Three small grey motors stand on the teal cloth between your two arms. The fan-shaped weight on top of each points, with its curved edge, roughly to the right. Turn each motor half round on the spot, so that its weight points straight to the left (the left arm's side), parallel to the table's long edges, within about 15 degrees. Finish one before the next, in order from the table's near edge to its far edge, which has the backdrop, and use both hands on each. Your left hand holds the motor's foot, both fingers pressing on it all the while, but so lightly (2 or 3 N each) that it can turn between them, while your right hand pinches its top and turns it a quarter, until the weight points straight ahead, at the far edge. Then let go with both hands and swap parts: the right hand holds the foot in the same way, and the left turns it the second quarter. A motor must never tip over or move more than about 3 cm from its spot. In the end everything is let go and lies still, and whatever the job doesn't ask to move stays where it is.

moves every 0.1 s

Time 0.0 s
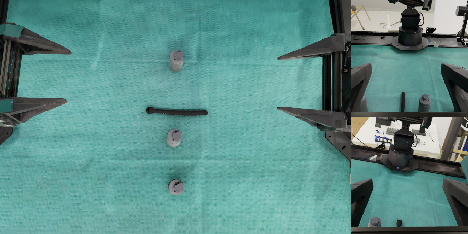C577 R545623292400498500501481598075 L461624296600497499499496400074

R496502496500499496500 L503504496500502500500
R492505491500497493500 L507508491500503501500
R483508481500494485500 L516518482501507502500
R475508474500492479500 L522525472501510503500
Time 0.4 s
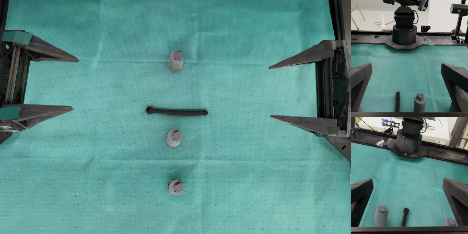C577 R543627290400508497495480598075 L464626294600498496496496400074

R469513466501490473500 L527533466501511504500
R465516462502490469500 L530537461501512505500
R464519460504490467500 L531541461502511505500
R464520460505491467500 L532540463502510504500
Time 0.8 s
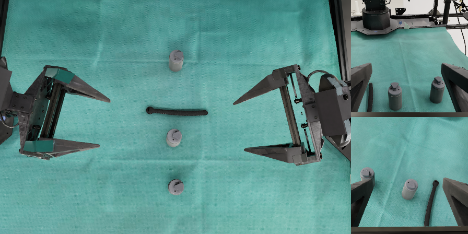C577 R529638275415551485474483595075 L475642280598506480480497402074

R465521461506492467500 L532538464502508502500
R466522462507493467500 L532537465501508500500
R467525463508493468500 L531539467501507499495
R469526465508494468500 L530542469501506498495
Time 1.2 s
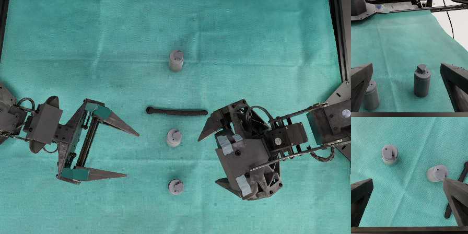C577 R518651262447584486459489591075 L486659268595511471471497404071

R473529469507495470494 L527542473501504498495
R476531472507496472494 L524543476501504499500
R483531480506497477494 L519541483502502501500
R487529486505498482500 L515539488502501503500
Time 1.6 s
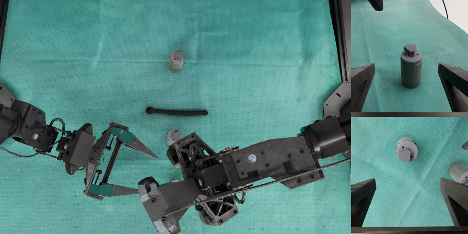C577 R511667254482598494453497588068 L493677261594515468468498405068

R492519491503498490500 L510528492502501503494
R495510495501499496500 L507518495502501502494
R496500496500500500495 L504507497501501500494
R496494497499500501495 L502501498
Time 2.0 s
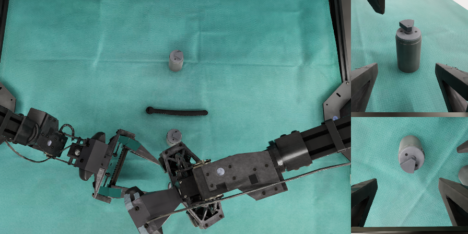C577 R510676253492600497452499588064 L495686259592520468467498406061

R496491497499500502495 L501498499501500499500
R496490497 L501497499
R496490498 L501497499500500499500
R496491498499500502500 L501498499
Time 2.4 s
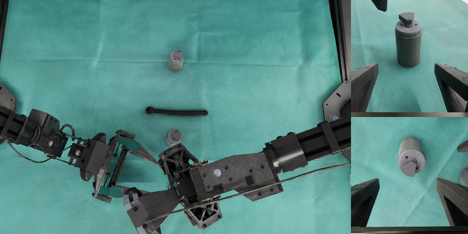C577 R510678253493600497452499588061 L494688260592522468467499406060

R497492499 L500498499500500499500
R497491499 L500497499
R496490498499500502500 L500498499500500500500
R497491498 L500498499
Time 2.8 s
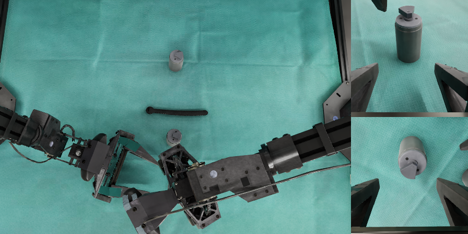C577 R510680253495600497452500588061 L494689260592523468467499405060

R497489498 L500496499
R496487497499500503500 L501495499
R496486497499500503500 L501493498
R495486498499500503500 L501493498
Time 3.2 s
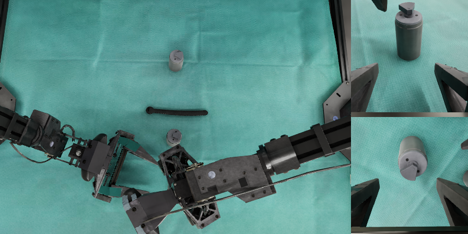C577 R511681253496600498452500588061 L494690260592524468467499405060

R496485498499500504500 L501493498
R496485498498500504500 L501493498
R496485498498500504500 L501493498
R497485498499500503500 L501493498
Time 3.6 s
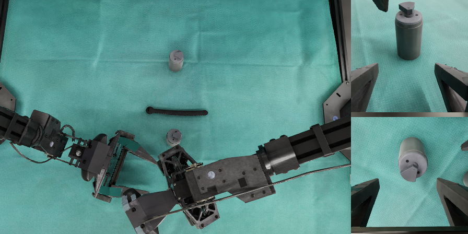C577 R510681253495600497452500588061 L494690260592524468468498405060

R497485499499500503500 L501492498
R496485499499500504500 L501493498
R496484498499500504500 L501493499
R496485498499500504500 L501493499
R496485498498500504500 L501493499
R497485498498500503500 L501493499
R495486498499500503500 L505494498
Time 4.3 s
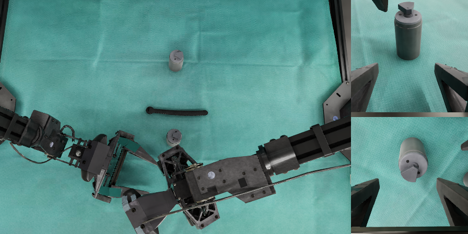C577 R510681253495600497452500587061 L494690260592524468468498405060

R493487499499500503500 L509496496500501499500
R491489499499500503500 L516500494
R490491499499500503500 L521504493501500500500
R490493500 L524506492501500500495
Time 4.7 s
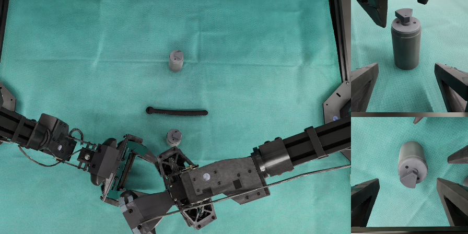C577 R509682252496600498451500587061 L498691258592524467467499406060

R490494500499501502500 L525505493501500500495
R491494500499501502500 L525504492500500499495
R492495500499500501500 L525503492500500498500
R493493501 L520501494500500497495
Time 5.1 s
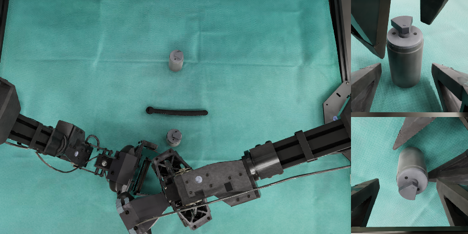C577 R508686252498600498451501587061 L506694255592524468467499406053

R494490501 L516499496500499497495
R494487501499501503495 L510497498500500498495
R493485501499501503495 L506495499500500498495
R494485501499501503495 L503496500500500498495
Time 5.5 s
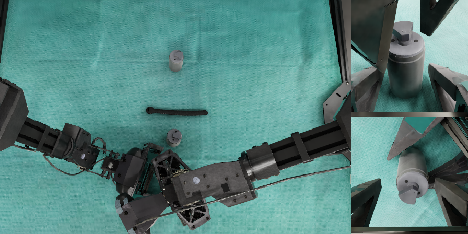C577 R508688252500600499451501587056 L510695254592522468467499406045

R494484501499501504495 L502495500500500498495
R494484502499501504495 L502495501500500499495
R494484501499501504500 L502495501500500499495
R494484502499501504500 L502495500500500499495
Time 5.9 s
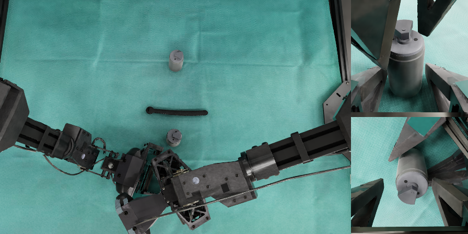C577 R508688252500600499450501587051 L510695254592522468467499406039

R494484501499501504500 L502494500500500499495
R494485501499501503500 L502494500500500499495
R494484501498501504500 L502494500500500498495
R494484501498501504500 L503494501500500498495
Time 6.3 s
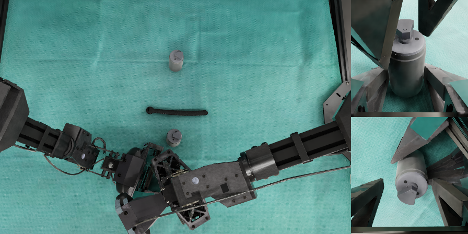C577 R508688252500600499450501587051 L510695254592523468467499406032

R494484501498501504500 L502494500500500498495
R495484501499501504500 L503494500500500498495
R495484502499501503500 L502494500500500499495
R497489502 L501496501500500499509
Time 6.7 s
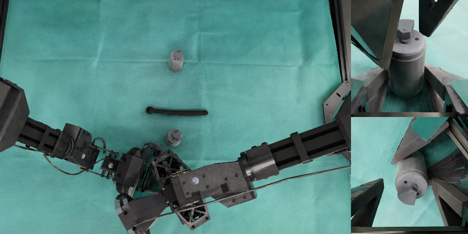C577 R508688252500600499450501587051 L510695254592522468467499406032

R499494502500501501500 L499500501500500500500
R499494502
R498492502
R497488502
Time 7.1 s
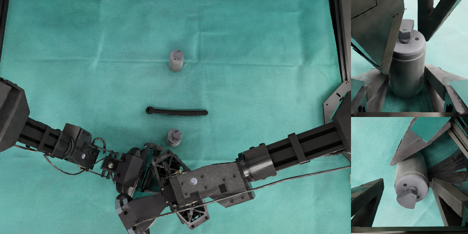C577 R508689252501600500450501587051 L510695254592522468467499406032

R497488502
R497488502
R497488502
R497488502
R497488501499501502500
R497489500
R496489500499501503500
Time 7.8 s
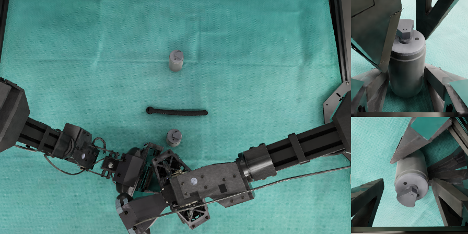C577 R509689252501600500450501587051 L510695254592522468467499406032

R496489500498501503500
R496489500498501503500
R496489501499501503500
R497489501
R497490500
R497490500
R497491499 L501498500
R498491500 L501498500
R497490500
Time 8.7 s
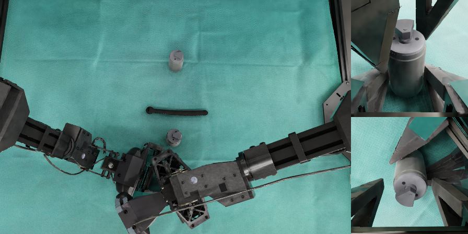C577 R508689252501600500451501587051 L510695254592522468467499406032

R497491500
R498491500
R497490500
R498491500
R497490500
R498491500
R497490500
R498491500
R497491500
R498491500
R497490500
R498491500
R497490499
R497490499
R497490499499500502494
R497490500499501502494
R497490500499501502487
R497490499499500503487
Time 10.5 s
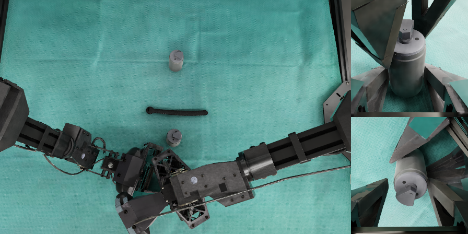C577 R508689253501600500451501587041 L510695254592523468467499406032

R497490499499500503487
R498490498499500502487
R498490498499500502487
R498490497499500502494
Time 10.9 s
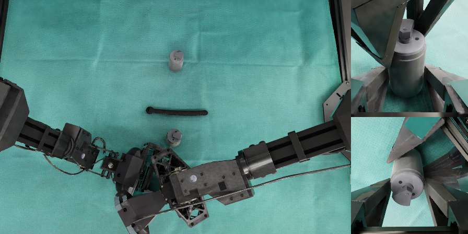C577 R508689253501600500451501587034 L510695254592523467467499406032

R498490497499500502494
R498491497499494502494
R498492497499489502504
R497492497499477502500
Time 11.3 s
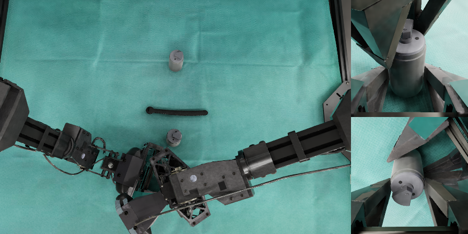C577 R508689253501600500446501584034 L510695254592523467467499406032

R498493497499469502500
R498494498499463502500
R498494497499461501500
R498494497500460501500
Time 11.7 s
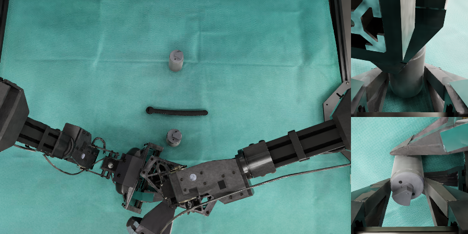C577 R508689254501600500412501548034 L510695254592523467467499406032

R499495497500460501500
R498495496500459501500
R498495497499460501500
R498495496499460501500
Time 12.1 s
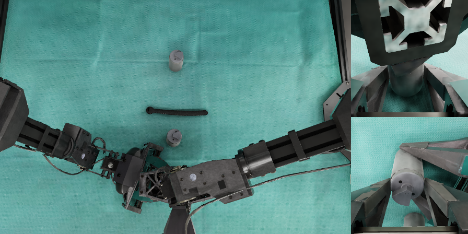C577 R509689254501600501400501497034 L510695254592522468467499406033

R498495496500460501500
R499496496500462501500
R499496496500464501500
R499496496499474501500
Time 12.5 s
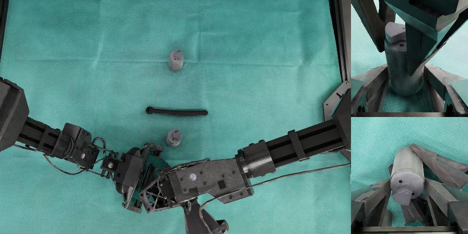C577 R509689254501600501412501453034 L510695254592522468467499406033

R500496496499482501500
R500496496499490500500
R501496496499495500500
R500495496
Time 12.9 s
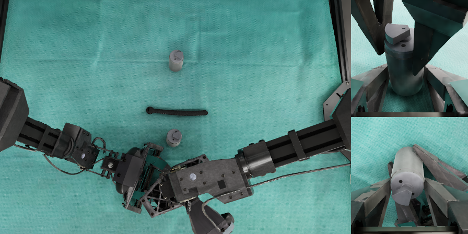C577 R509689254500600501417501444034 L510695254592522467467499406033

R500496496
R500496496
R500495496
R500496496
R500496497
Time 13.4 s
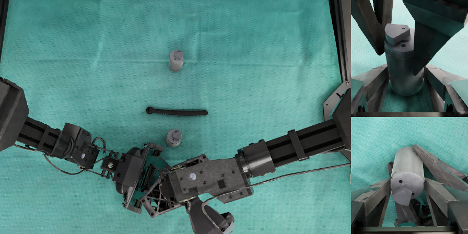C577 R509688254501600501418501443034 L510694254592522467467499406033

R500497497
R500497497
R500497497
R500497497
R500497497
R500497497
R500497497
R500497497
R500498497
R500498498
R500498498
R500498498
R500498498
R500498498
R500498498
R500498498
R500498498
R500498498
R500498498
R501498498
R501498498
R501498498500500501514 L500500501500500500514
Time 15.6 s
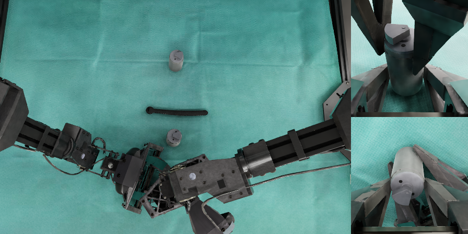C577 R509688254501600500418501443034 L510694254592522467467499406033

R501498498500500501512 L500500501500500500512
R500499501501500500507 L500500500500500500506
R499503507
R498504509
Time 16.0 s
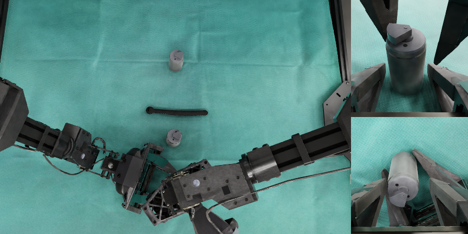C577 R509687251500600499419499441045 L510695254592523467467499406044

R498504510
R498503510501506500521 L499498501500500499521
R498501510501509500521 L497497501500500499521
R499496510500517501512 L494494502500500500512
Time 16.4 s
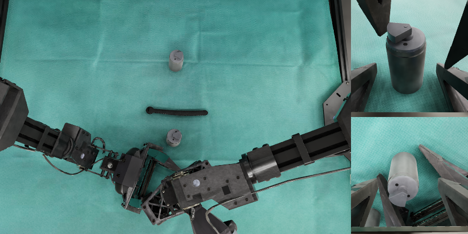C577 R509686251500600499417499444064 L509695254592523467467499406064

R500492509500523501500 L491491503
R501488510498530503500 L489485504501500504500
R503489511497534504500 L487482505503500507500
R506488513493537511500 L485481504505500512500
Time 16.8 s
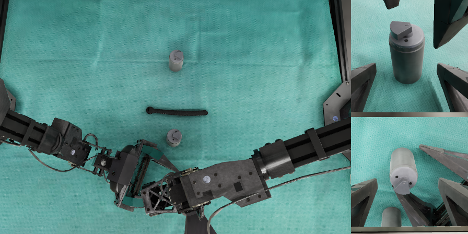C577 R509680250492600496402491481065 L505692256590531468467499406065

R509489513489537517500 L485480505506500516500
R511495513484537522500 L486480505515505517500
R515503515480536525500 L485481504522510517500
R516512515476535524500 L489479503531518515500
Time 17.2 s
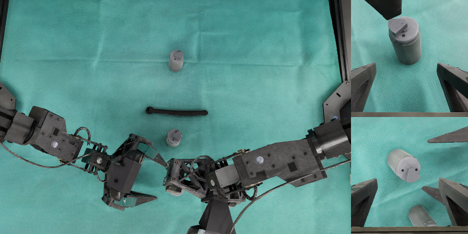C577 R512676252465593487408469524065 L499688257580553471462508408065

R515517514474533523500 L495475502536524512500
R513522513471531520500 L504474502538530510500
R511525511469528519500 L511475500538533511500
R508527510467526516500 L516478495533535515500
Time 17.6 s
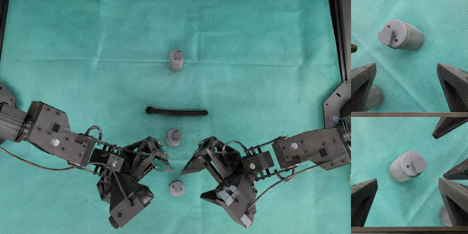C577 R515679253434571476437464569065 L499682258560577478429538441065

R506529507467522514500 L520480495532537516500
R504533507469517512494 L520487495529540518496
R503534507471514512494 L521491496527541520500
R503532507477510513494 L518492496521540520500
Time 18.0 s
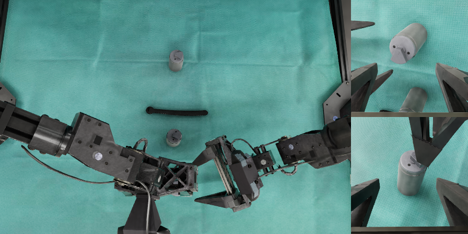C577 R514684253415544469461489592061 L505677256531594488405532500062

R503529507482506513500 L516493497517539519500
R504525507490503509500 L513494498511529514500
R506523507495501506500 L510493498507520509500
R507516507498500502500 L506495499503511504500
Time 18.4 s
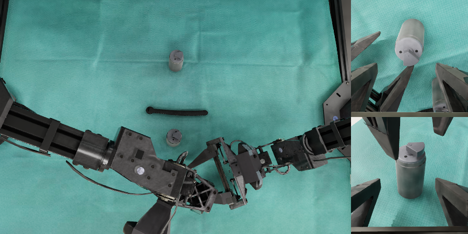C577 R513688253408523468467499594058 L510677254508600498410508543062

R507509507499500500500 L502496500501504502500
R507510507 L502496500
R507511507 L503495499
R507512507500501497500 L503494499
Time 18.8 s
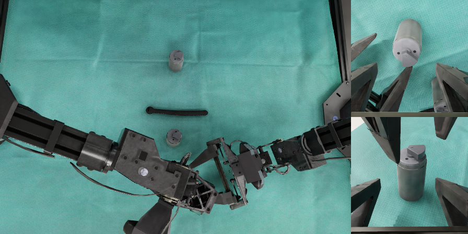C577 R513687253408520467466499594058 L509678254506600499411506545062

R507512507500501497500 L503494499
R507512507500501497500 L503494499
R508513507500500496500 L503494499
R508513507500500496500 L503495499
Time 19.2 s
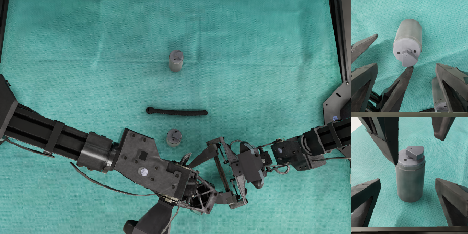C577 R513687253407520468467499594058 L510677254506600499411506545062

R508513507501500496500 L503495499
R508513507501500496500 L502496500
R507513507501500497500 L501497500
R507513507501501497500 L501498500
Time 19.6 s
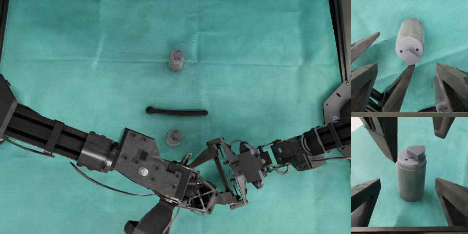C577 R513687253408520467467499594058 L510677254507600498411507545062

R507513507501501497500 L501498500
R508513507501500496500 L501498500
R508514507501500496500 L501498500
R508513507501500496500
R507513506501500496500 L500497500
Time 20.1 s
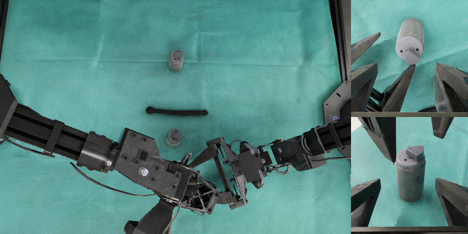C577 R513687253407520468467499594058 L510677254507600498411507545062

R507513506501500497500 L501498500
R508512506501500497500
R507513507501500497500
R508513507501500496500
R508513507501500496500
R505517506501501495500 L499502499
R502521506501501495500 L499504498500501501500
R498527505502501493500 L498510497501501502500
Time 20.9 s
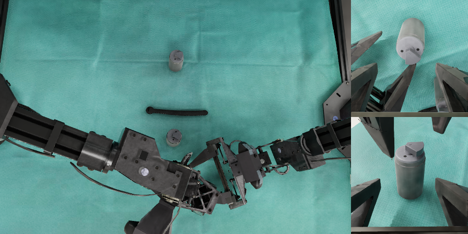C577 R512689253408522468467499594058 L510677254507600498411507545062

R493531503502501493500 L497514496501501503500
R489531502502501494495 L497516495501501503500
R487529501501501495495 L498516496501500503500
R488524503501501497495 L499513496
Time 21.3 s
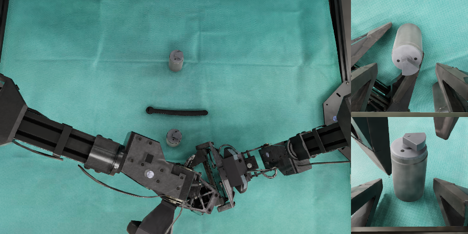C577 R508694252408525469468500595054 L510681254503600499411503545062

R491519502501500498495 L499511496501500502500
R497516504500500498495 L499507496501500502495
R502515505501500497495 L499505496500500501495
R504515507501500497495 L498502496500500500495
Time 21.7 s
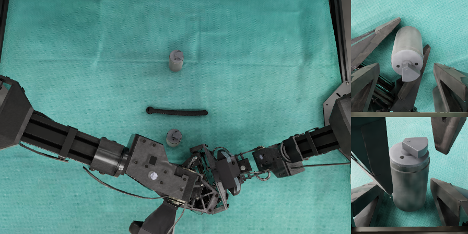C577 R504695251408524469468500595047 L510684254502600500411502545057

R505515507501500497495 L498502496500500500495
R505515507501500497495 L498501496500500500495
R505515508501501497495 L498501496
R505515508501501497495 L498501496
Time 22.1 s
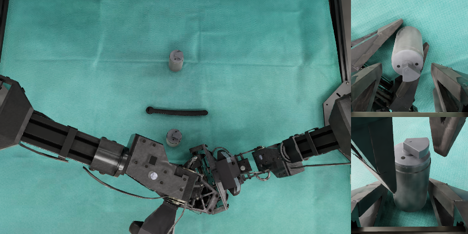C577 R504695251408524468467500595041 L510684254502600500411502545052

R505515507501500497495 L498501496
R505516507501500496495 L498501496
R505516507501500496495 L497502497
R505516508501501496495 L498501496
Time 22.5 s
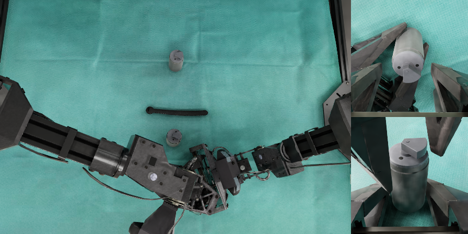C577 R504695251408524469468500595034 L510684253502600500411502545052

R506516507501500496495 L498501498
R506516507501500496495 L498501499
R505515507501500497495 L498501499
R506516506501500497495 L498501499
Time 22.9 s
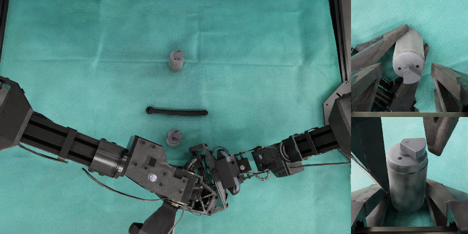C577 R504695251408524469468500595033 L510684253502600500411502545052

R504507504500500498509 L498501500
R503499501500499500500 L498501500
R503500502 L498501500
R503501503 L498501500
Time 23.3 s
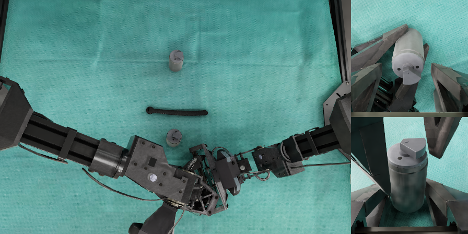C577 R504694251408523469468500595033 L510684253502600500411502545052

R503503503 L498501500
R503503504 L498501500
R504503503
R503503504
R503503504
R503503504
R503503504
R503504504
R503504504
R503504505
